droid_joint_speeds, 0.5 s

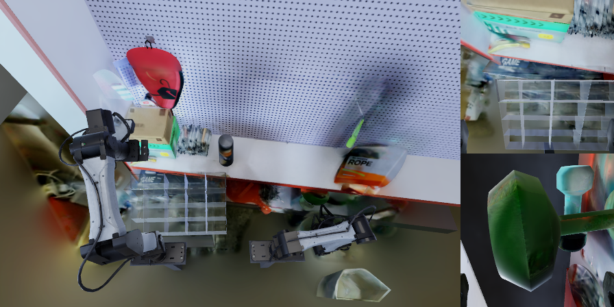R joints -81 175 55 81 -74 55, 209 -506 160, 98 -6 -17, -16 7 -98, 97. L joints 13 76 99 -84 5 11, 272 280 651, 49 2 -87, 2 -100 -1, 98. Camera -155 -42 1314, 53 -1 -85, -2 -100 0

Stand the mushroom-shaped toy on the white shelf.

[0.00, 0.01, 0.01, 0.03, 0.00, 0.01, 0.01, 0.00, 0.00, 0.00, 0.00, 0.00, 0.00, 0.00]
